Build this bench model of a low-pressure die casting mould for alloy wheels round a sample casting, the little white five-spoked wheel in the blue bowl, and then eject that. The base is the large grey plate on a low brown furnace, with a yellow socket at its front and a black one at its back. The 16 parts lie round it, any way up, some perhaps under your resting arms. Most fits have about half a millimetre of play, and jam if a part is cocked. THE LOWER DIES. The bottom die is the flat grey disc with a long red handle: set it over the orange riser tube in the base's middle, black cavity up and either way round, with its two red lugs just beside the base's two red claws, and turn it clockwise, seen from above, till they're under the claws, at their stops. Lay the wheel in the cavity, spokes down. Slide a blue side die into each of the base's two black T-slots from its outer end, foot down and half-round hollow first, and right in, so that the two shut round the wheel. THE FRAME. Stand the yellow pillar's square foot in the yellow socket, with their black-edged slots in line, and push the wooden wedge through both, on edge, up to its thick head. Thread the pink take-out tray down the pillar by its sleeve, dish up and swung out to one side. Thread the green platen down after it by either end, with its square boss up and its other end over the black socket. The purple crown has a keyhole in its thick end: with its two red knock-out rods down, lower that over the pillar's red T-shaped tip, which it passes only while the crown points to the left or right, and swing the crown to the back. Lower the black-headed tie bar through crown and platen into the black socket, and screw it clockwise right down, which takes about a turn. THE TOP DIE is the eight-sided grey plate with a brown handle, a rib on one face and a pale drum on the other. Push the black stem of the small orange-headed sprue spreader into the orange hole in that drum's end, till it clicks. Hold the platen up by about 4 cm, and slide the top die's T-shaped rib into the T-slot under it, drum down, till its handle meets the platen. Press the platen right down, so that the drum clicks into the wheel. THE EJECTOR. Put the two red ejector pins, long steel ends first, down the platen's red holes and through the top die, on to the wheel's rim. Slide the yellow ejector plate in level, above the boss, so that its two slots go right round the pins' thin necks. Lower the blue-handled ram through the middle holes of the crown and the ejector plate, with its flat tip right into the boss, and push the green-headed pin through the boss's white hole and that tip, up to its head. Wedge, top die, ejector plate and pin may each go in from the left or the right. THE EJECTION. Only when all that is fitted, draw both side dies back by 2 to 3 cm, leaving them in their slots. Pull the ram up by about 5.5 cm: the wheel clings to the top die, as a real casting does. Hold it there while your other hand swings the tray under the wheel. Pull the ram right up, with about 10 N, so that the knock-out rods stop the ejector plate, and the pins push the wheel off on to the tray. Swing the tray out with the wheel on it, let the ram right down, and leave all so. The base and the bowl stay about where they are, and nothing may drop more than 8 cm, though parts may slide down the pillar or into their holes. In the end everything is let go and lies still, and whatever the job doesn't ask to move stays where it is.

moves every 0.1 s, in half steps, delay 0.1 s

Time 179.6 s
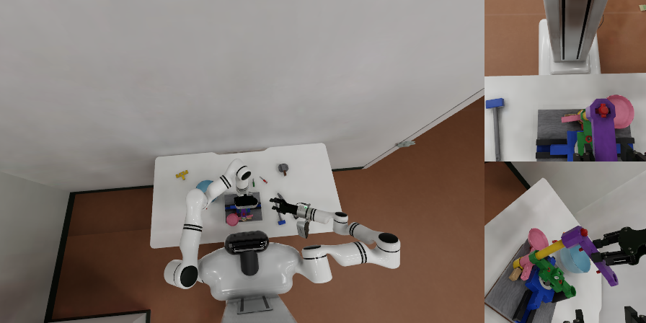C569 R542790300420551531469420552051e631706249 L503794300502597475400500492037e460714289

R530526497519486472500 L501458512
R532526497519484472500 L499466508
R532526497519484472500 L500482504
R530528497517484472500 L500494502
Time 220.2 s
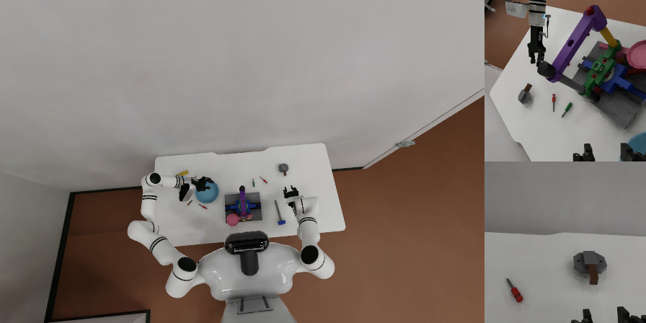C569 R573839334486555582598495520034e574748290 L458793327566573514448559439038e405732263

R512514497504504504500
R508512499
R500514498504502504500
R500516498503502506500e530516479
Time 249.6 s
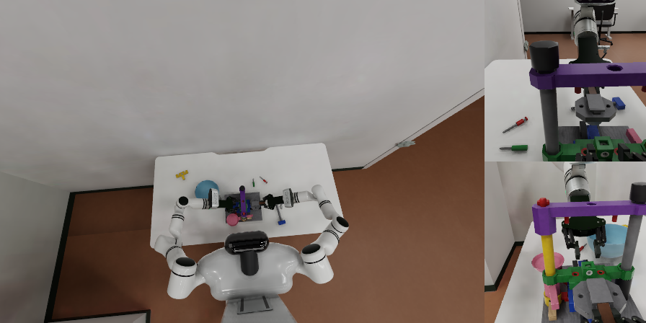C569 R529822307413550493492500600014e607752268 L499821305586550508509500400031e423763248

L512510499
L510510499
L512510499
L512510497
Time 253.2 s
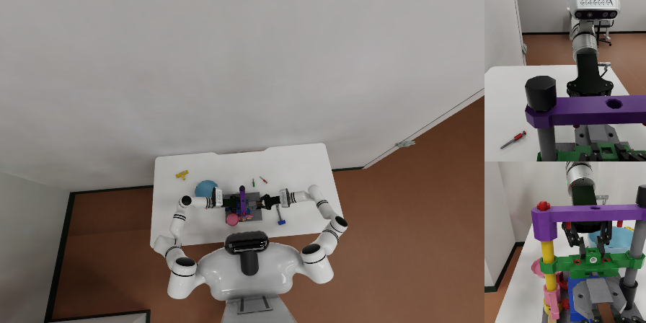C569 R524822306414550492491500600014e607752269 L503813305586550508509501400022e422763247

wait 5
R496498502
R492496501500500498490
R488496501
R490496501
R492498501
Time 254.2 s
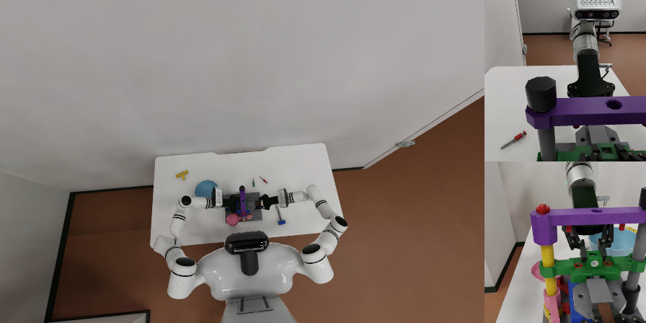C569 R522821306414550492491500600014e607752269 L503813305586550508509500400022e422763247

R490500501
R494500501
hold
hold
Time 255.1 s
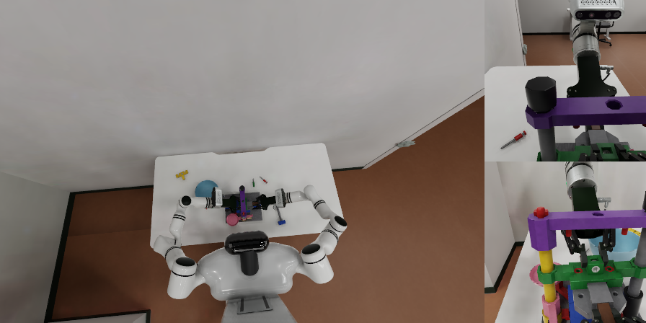C569 R518821306414550492491500600014e606752269 L503813305586550508509500400022e422763247

R478500498
R480500498
R488500499
R490500499
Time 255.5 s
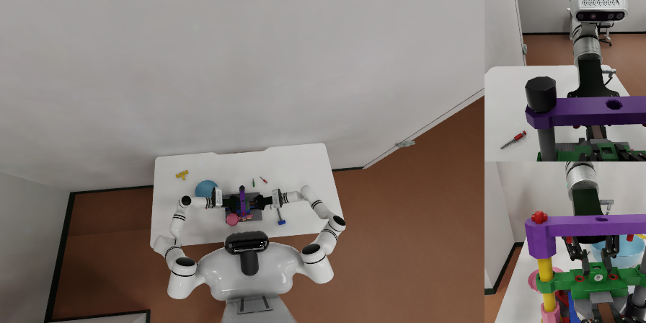C569 R514821305414550492491500600014e605753269 L503813305586550508509500400022e422763247

R488500499
R488500499
R488500499500500502490
R486500499
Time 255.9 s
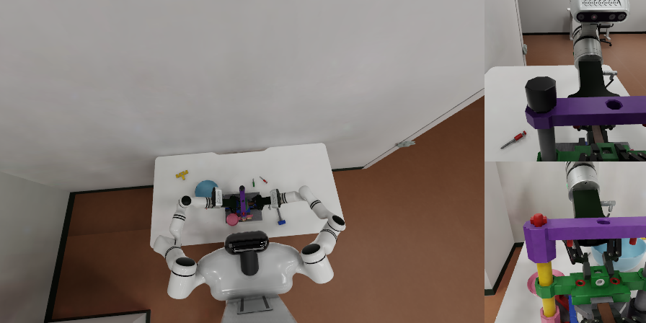C569 R512821305414550492491500600014e604754270 L503813305586550508509500400022e422763247

R490500499
R496500500
hold
hold
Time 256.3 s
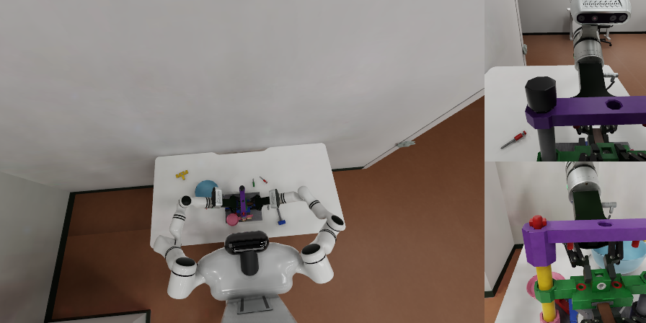C569 R511821305414550492491500600014e604754270 L503813305586550508509500400022e422763247

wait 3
R500500500500500500514
R500500500500500500513
R500500500500500500511
hold
hold
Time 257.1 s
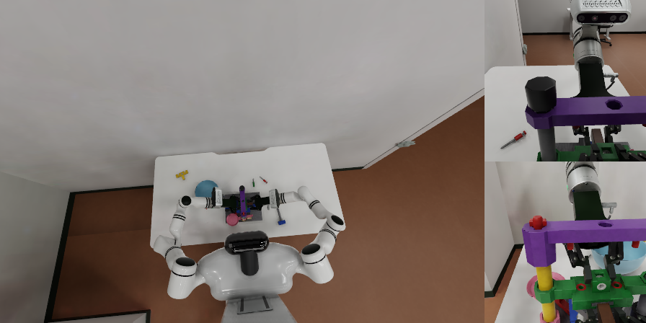C569 R511821305414550492491500600026e604754270 L503813305586550508509500400022e422763247

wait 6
R512492501
R524486500
R538480506
R544478506
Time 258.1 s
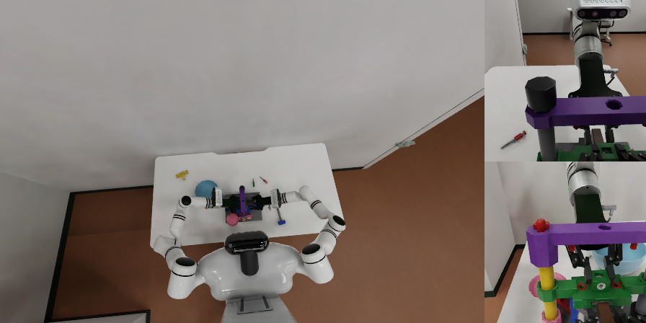C569 R514819305413549492491500600026e606752269 L503813305586550508509500400022e422763247

R540480506 L500512500
R534486503 L500526500
R518492504 L500532500
R508498503 L502528500
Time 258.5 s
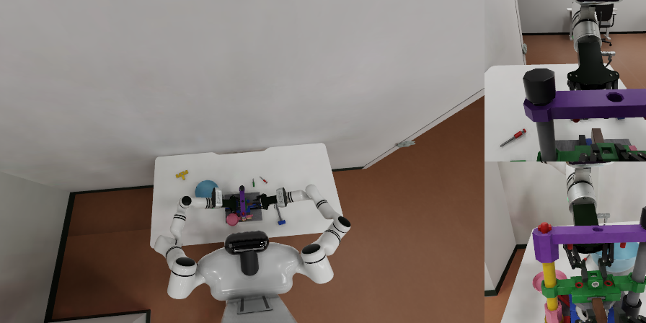C569 R520816306414550492491500600026e609750268 L503817305586550508509501400022e423763248

L502518500
L502514500
L502516500
L502510502
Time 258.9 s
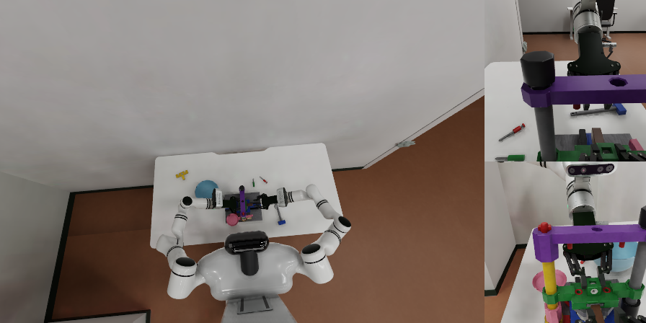C569 R520816306414550492491500600026e609750268 L503820305586550508509500400022e424764248

L502510502
L502512500
L502510502
L502512502
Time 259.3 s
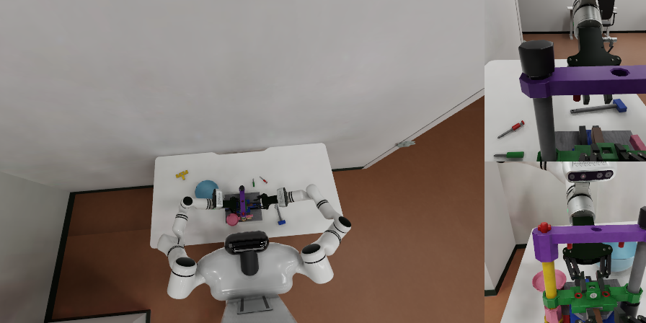C569 R520816306414550492491500600026e609750268 L503822305586550508509500400022e425764249

L502514502
L502508502
L502504502
L502504502
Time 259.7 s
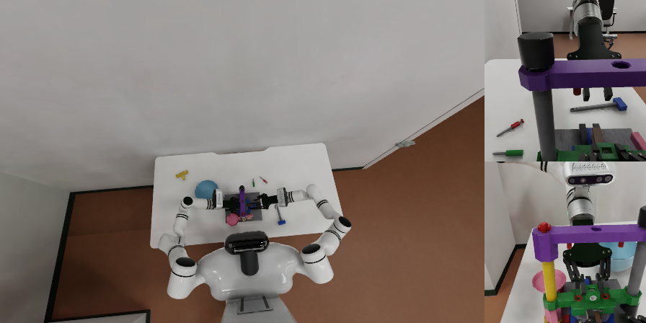C569 R520816306414550492491500600026e609750268 L503824305586550508509500400022e426764249

L502504502
L502504502
L502504502
L502504502
L502504502
L502504502
L502504502
L502504502
L502504502
L502504502
L502504502
L502504502
L502504502
L502504502500500500514
L502504502500500500513
L502504502502500500511
L508496499
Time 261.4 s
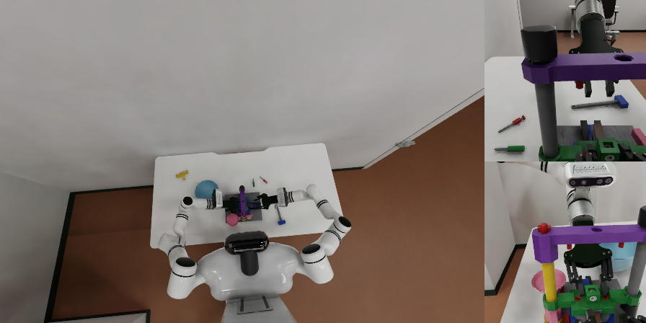C569 R520816306414550492491500600026e609750268 L502825305586550508509501400033e426764249

L506496497
L504498496
L502498498
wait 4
R502500504508496499500 L488494497
R503502510515494495500 L476486498
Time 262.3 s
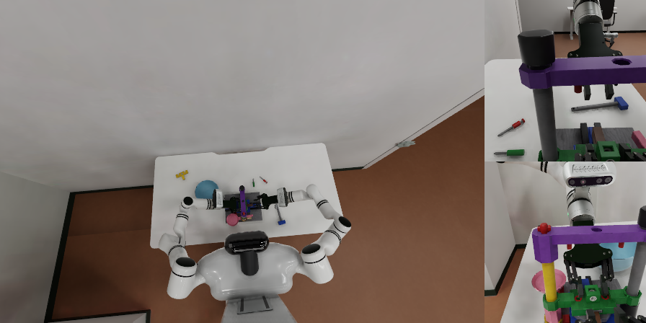C569 R521816306414550493490498600026e609749269 L503824305587549508508501400033e425764249

R506504517523488492500 L462480498
R508504523531484491500 L456476500
R507504527533484489500 L462482500
R506504525533482487500 L470486501
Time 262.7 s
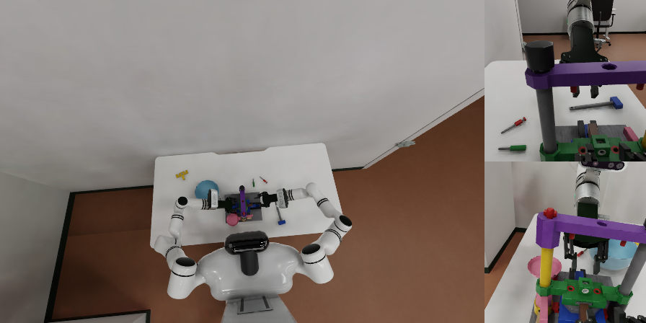C569 R522817310418556495480480596026e610748270 L495820304587549508508501400033e422762248

R508504525533482487500 L484492500
R508504525533480489500 L492496501
R510504525533480489500
R507502527531480487500 L496500502
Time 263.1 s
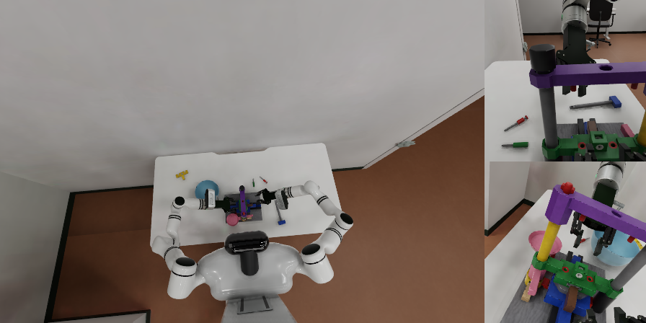C569 R524818315423564498465460585026e610745272 L494819304587550508508501400033e420762247

R508504525531480487500
R508504525531478487500
R508506525529478487500
R505504527529476487500
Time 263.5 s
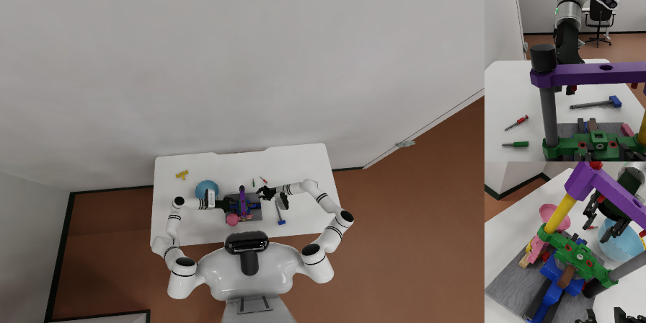C569 R526819320429571502449447568026e610743275 L493819304586550508509501400033e420762247

R508504525530476485500
R508502525530476485500
R508502525527474487500
R508504525525474486500
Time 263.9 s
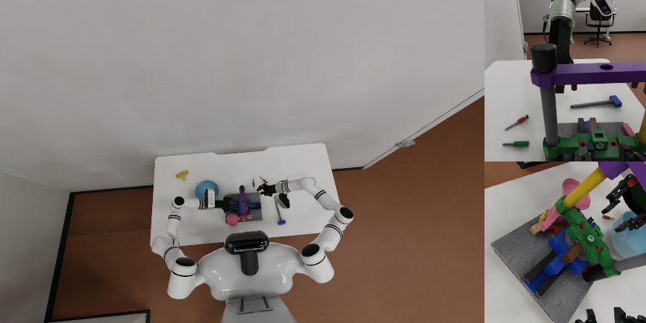C569 R527819325435576505435441548026e609740278 L493819304586550508509501400033e420762247

R508506525526476484500
R508504525526474484500
R505502527526472484500
R507502527524474484500
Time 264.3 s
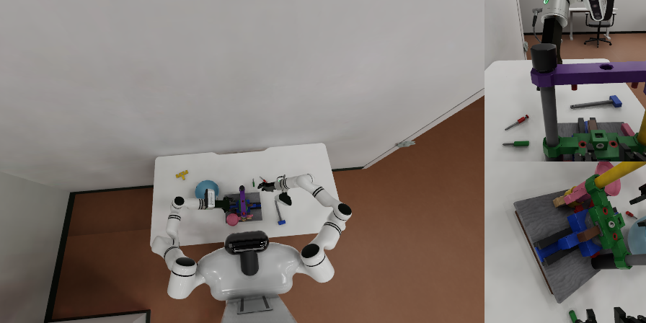C569 R529820329442581508422442524026e607738281 L493819304586550508509501400033e420762247

R508504525524474482500
R509504527524472482500
R505502527524470484500e483498514
R507502527522472484500e483498514
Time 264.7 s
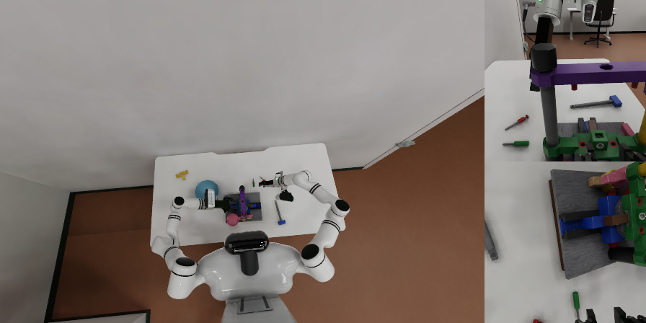C569 R531821335451586511413451498026e604735285 L493819304586550508509501400033e420762247

R504504520518470484500
R504504522518470482500
R504504524518470482500
R504504522518470482500
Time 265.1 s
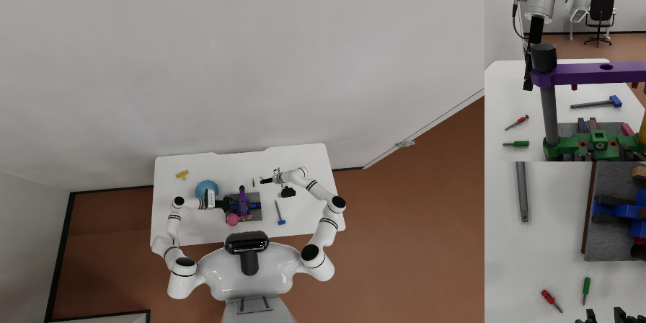C569 R534822340459590514411464472026e600734288 L493819304586550508509501400033e420762247

R504504522518470482500
R502504522516468481500
R504504524514470481500
R502502520514474485500
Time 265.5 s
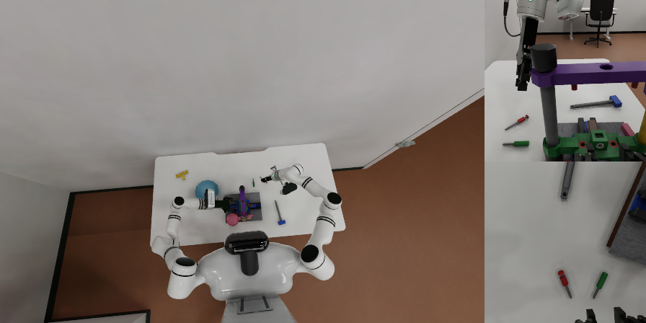C569 R536823346469594518417483447026e595731292 L493819304586550508509501400033e420762247

R499502512509482489500
R499502512507484491500
R499502512507482491500
R501504512507482489500
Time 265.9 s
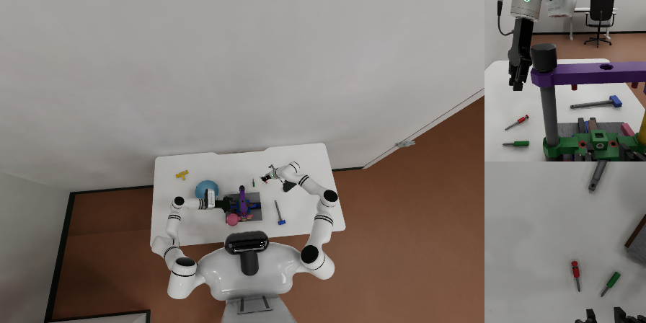C569 R537823349474594520423492436026e592730294 L493819304586550508509501400033e420762247

R499504508505486490500
R497502508505488492500
R499502508505488492500
R498502504502492496500
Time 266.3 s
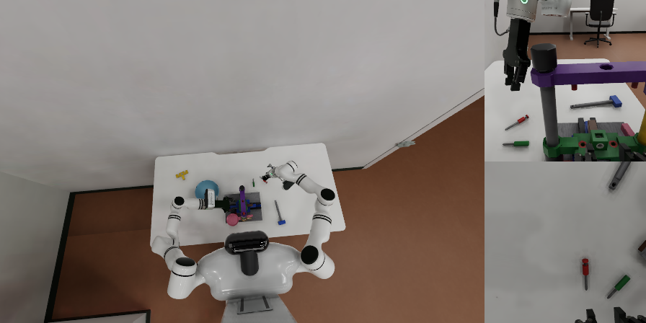C569 R537824350478595521429499430026e590730295 L493819304586550508509501400033e420762247

hold
hold
R496500498
R496500498
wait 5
R504518496
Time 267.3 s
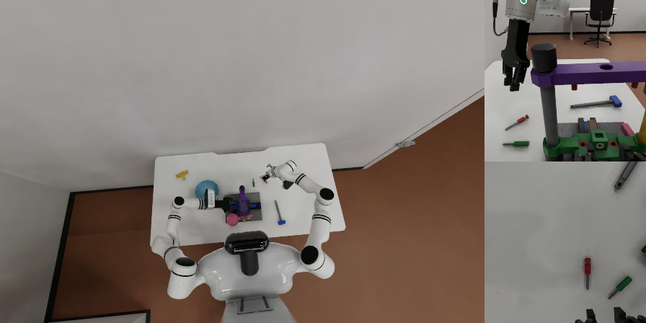C569 R537824351478595521430500428026e589730295 L493819304586550508509501400033e420762247

R509536493
R515556487
R515564485
R518566484
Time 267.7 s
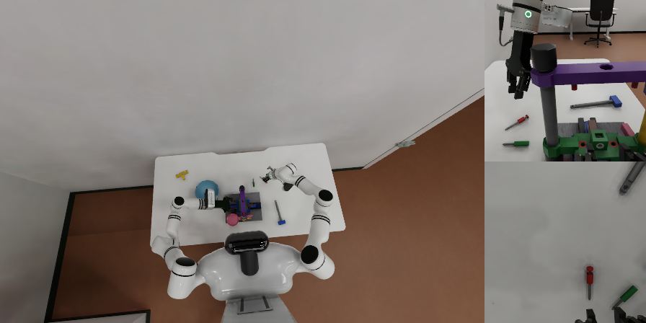C569 R538831349478595521431500428026e589734294 L493819304586550508509501400033e420762247

R515562485
R511540491
R505534494
R504534500
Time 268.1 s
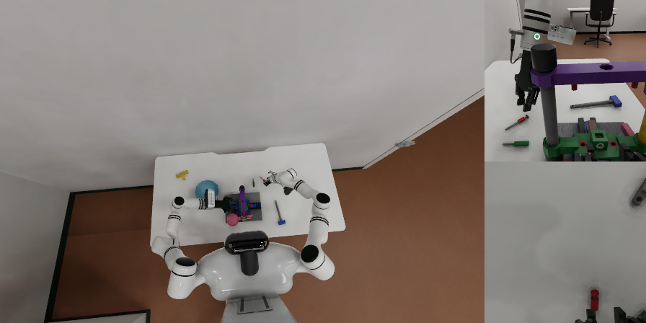C569 R541842347478595521431500428026e588740292 L493819304586550508509501400033e420762247

R502530496
R498524498
R498522502
R496518502
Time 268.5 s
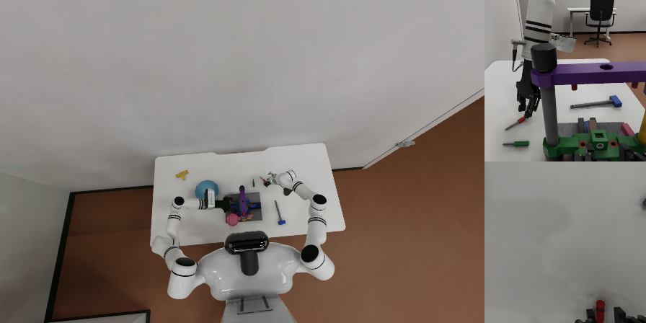C569 R541848347478595521431500428026e585743291 L493819304586550508509501400033e420762247

R496510502
R496510504
R497512506
R494514503
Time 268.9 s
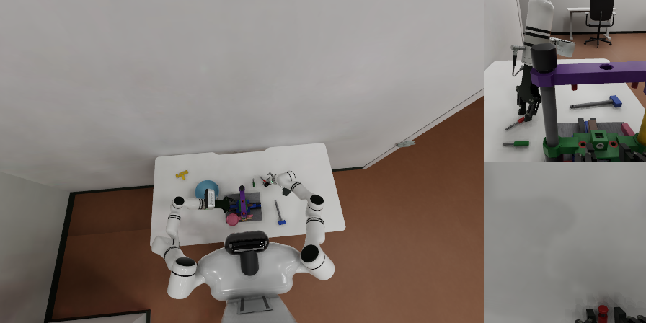C569 R541850347478595521431500428026e583745291 L493819304586550508509501400033e420762247

R496510502
R496506502500500500495
R500504502502500500495
R500502502502500500489
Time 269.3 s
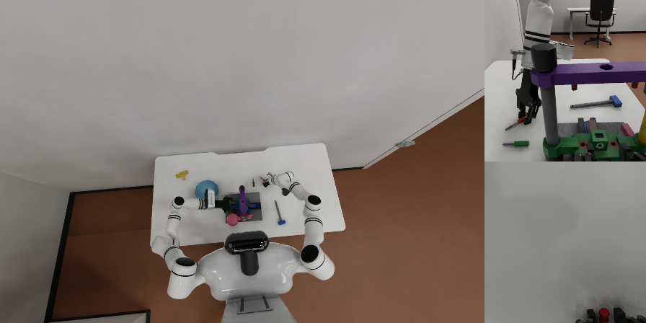C569 R540852348478595521431500428023e581746291 L493819304586550508509501400033e420762247

R504502500500500498492
R506500503500500498495
hold
hold
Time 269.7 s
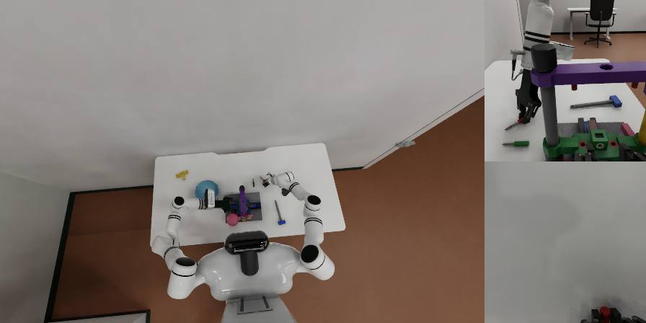C569 R540852348478595521431500428014e581746291 L493819304586550508509501400033e420762247

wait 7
R502502500500502500486
R502500500500502500486
R500500500500500500490
R500500500500500500490
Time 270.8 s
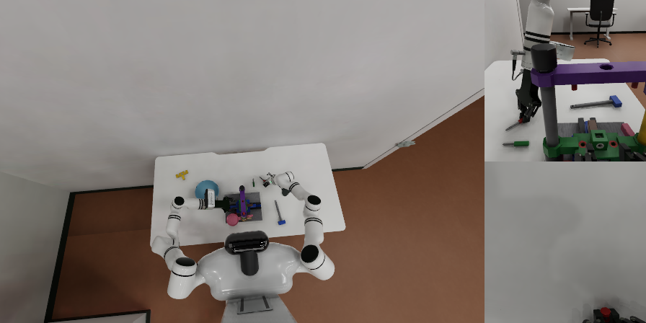C569 R540852348479595521431500428010e581746291 L493819304586550508509501400033e420762247

R500500500500500500491
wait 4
R498480500 L483494490502494504500
R498462500 L466486481505490509500
R502454502500502502491 L447494469509484513500
